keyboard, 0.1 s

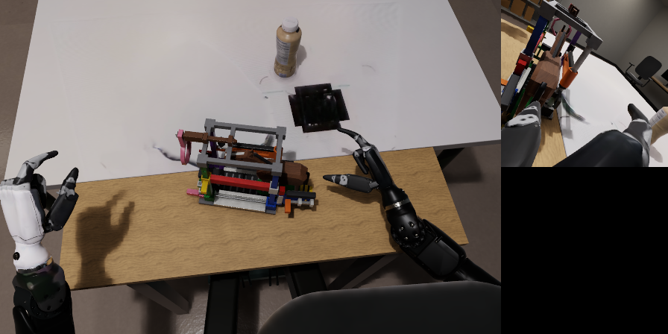R 179 722 392, -92 14 37, 24 -55 80, 91, tips 0 65 174, -2 166 176, -14 100 120, -32 100 120, -50 102 118. L -302 550 280, 54 -1 84, -53 -79 32, 33, tips -1 97 165, -5 146 174, 7 102 116, 26 106 115, 44 111 111. Camera 872, 0 90 45, 100 0 0

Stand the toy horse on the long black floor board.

R> a2 f2 w2 e1 l1 z5 L> z5
